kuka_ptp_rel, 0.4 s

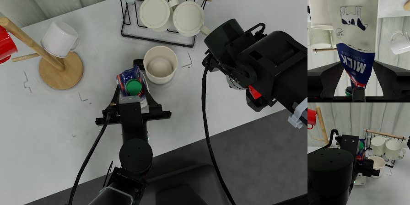R joints 16 108 81 -60 14 76, 356 -199 177, 11 -22 -97, 87 50 -2, 84. L joints -38 123 37 74 -27 -3, 410 38 161, 96 -18 -19, 18 98 0, 58. Camera 269 24 761, 15 -5 -99, -29 -96 0

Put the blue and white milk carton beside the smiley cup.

R: GRIP(83.8)
L: PTP_REL {A1 8.38, A2 0.87, A3 3.27, A4 -1.72, A5 8.09, A6 1.85}
L: GRIP(52.1)
